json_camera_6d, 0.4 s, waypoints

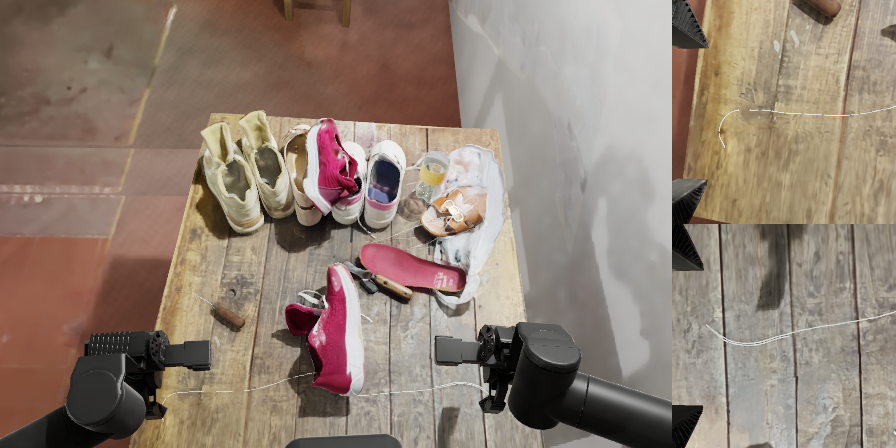R 290 297 1048, 0 46 89, 8 -88 46, 108. L -336 311 1035, -1 48 88, 8 88 -48, 108. Camera 1195, 1 -47 -88
{"right": {"position": [0.290, 0.297, 1.048], "rotation": [-0.997, -0.074, 0.034, 0.082, -0.884, 0.460], "gripper": 0.108}, "left": {"position": [-0.336, 0.311, 1.035], "rotation": [0.996, -0.069, 0.049, 0.084, 0.876, -0.475], "gripper": 0.108}}

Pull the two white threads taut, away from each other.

{"right": {"position": [0.290, 0.296, 1.048], "rotation": [-0.996, -0.076, 0.036, 0.084, -0.885, 0.458], "gripper": 0.108}, "left": {"position": [-0.336, 0.309, 1.035], "rotation": [0.997, -0.068, 0.048, 0.083, 0.879, -0.470], "gripper": 0.108}}
